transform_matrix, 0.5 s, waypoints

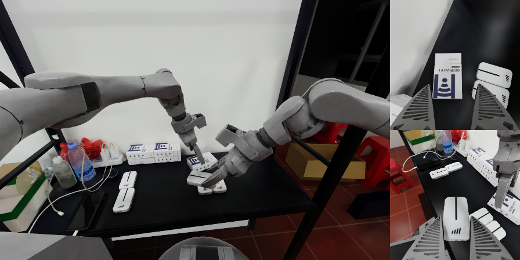R 177 3 151, 20 59 -78, 95 -33 0, 61. L 384 50 92, 21 -27 -94, -87 -49 -6, 104. Base. Camera -241 27 557, 89 4 -46, 5 -100 -1
right matrix: 0.254 0.946 0.203 0.177 0.742 -0.325 0.586 0.003 0.620 0.002 -0.784 0.151; gripper: 0.061
left matrix: 0.442 -0.871 0.214 0.384 -0.830 -0.487 -0.270 0.050 0.340 -0.058 -0.939 0.092; gripper: 0.104
base: 0.000 0.000 0.000

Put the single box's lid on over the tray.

right matrix: 0.256 0.945 0.203 0.177 0.742 -0.326 0.585 0.002 0.619 0.000 -0.785 0.151; gripper: 0.055
left matrix: 0.446 -0.870 0.212 0.384 -0.827 -0.491 -0.275 0.049 0.343 -0.053 -0.938 0.092
base: 0.024 -0.009 -0.009
